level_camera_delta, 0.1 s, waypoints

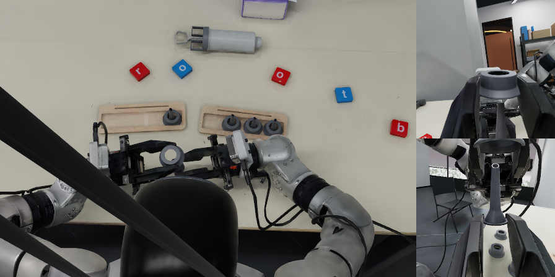R -46 813 307, -95 -20 -23, -21 -11 97, 21. L -59 748 300, 90 -43 3, 10 14 -99, 31. Camera 955, 0 91 40, 100 0 0

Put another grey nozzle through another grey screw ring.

R498477499500499499490 L499499500500499501489
